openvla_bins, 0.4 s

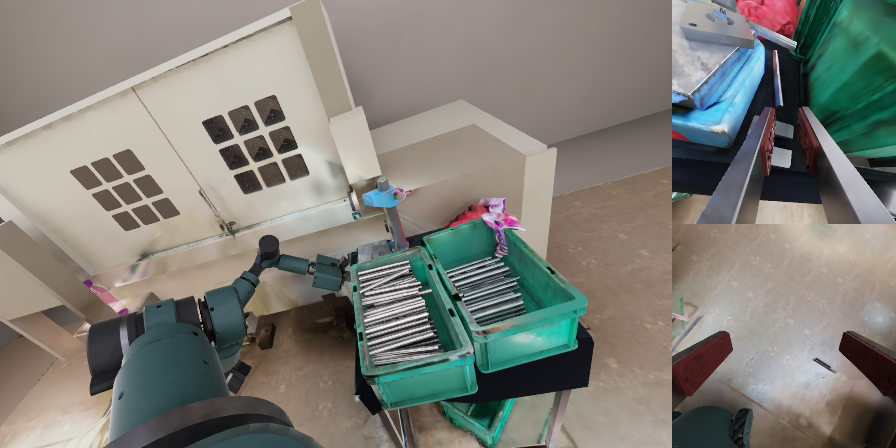R 732 645 162, 69 42 59, 51 29 -81, 86. L 77 163 856, 97 22 8, 3 23 -97, 16. Base. Head 58 43. Camera 645, -33 -79 -52

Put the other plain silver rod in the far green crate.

128 128 128 128 128 128 255 139 130 129 163 145 100 50 128 128 128 128 128
